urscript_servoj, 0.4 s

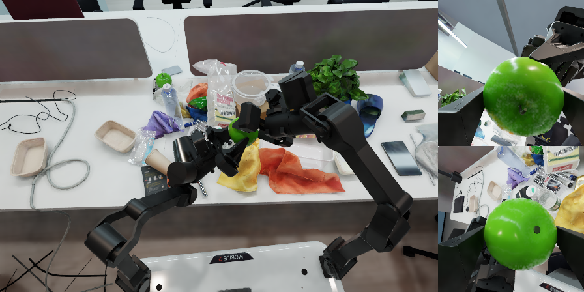R joints 32 91 115 -66 -19 46, 306 -49 357, 42 65 -64, 9 -73 -68, 78. L joints -40 98 50 82 22 -41, 308 -34 344, 35 -78 52, -91 -15 39, 74. Camera -80 45 876, 55 -3 -83, -8 -100 -2
servoj([0.5671, 1.5940, 2.0048, -1.1483, -0.3264, 0.7991]) # right
rq_move(23) # right
servoj([-0.6996, 1.7187, 0.8762, 1.4294, 0.3821, -0.7139]) # left
rq_move(35) # left

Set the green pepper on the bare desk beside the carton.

servoj([0.5675, 1.5970, 2.0100, -1.1523, -0.3277, 0.8003]) # right
rq_move(56) # right
servoj([-0.7025, 1.7175, 0.8757, 1.4305, 0.3911, -0.7211]) # left
rq_move(57) # left
